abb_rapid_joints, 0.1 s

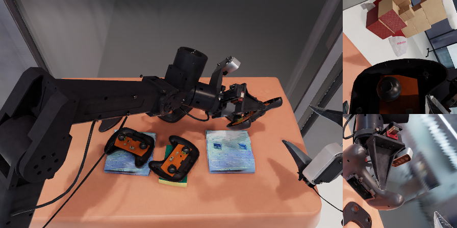R joints -25 60 5 60 -66 -55, 269 -258 215, 78 63 -1, 33 -39 86, 81. L joints -42 128 93 8 45 -39, 353 -182 166, -3 -94 -33, -50 -27 82, 69. Camera -38 -1 649, 62 0 -79, 0 -100 0
T_ROB_R: MoveAbsJ [-25.1,59.9,5.0,60.4,-65.6,-55.4], vmax, fine, tool0;
T_ROB_R: g_MoveTo 81.3;
T_ROB_L: MoveAbsJ [-41.9,127.8,93.2,8.1,45.0,-38.8], vmax, fine, tool0;
T_ROB_L: g_MoveTo 68.9;

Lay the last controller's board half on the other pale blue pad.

T_ROB_R: MoveAbsJ [-26.7,50.2,5.1,45.9,-63.0,-48.2], vmax, fine, tool0;
T_ROB_R: g_MoveTo 81.8;
T_ROB_L: MoveAbsJ [-42.1,128.9,96.2,-1.7,41.8,-23.5], vmax, fine, tool0;
T_ROB_L: g_MoveTo 28.0;
